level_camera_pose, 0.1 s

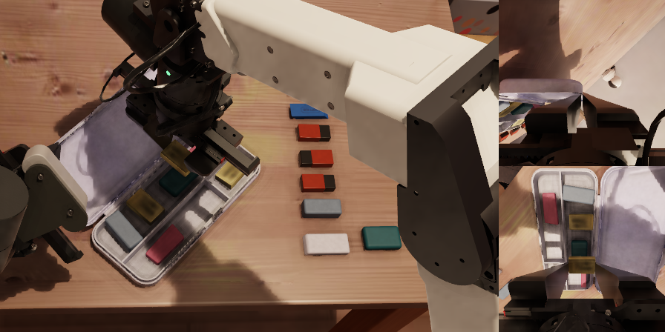R 18 636 342, 0 100 1, -78 -1 63, 37. L -114 623 327, 23 46 86, -60 -63 49, 2. Camera 696, 13 88 46, 99 -15 0
R505659336500600501422499563037 L471656332523546586440437549002

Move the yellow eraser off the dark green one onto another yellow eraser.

R505659335500600501422500563028 L471656332523545586440437549000
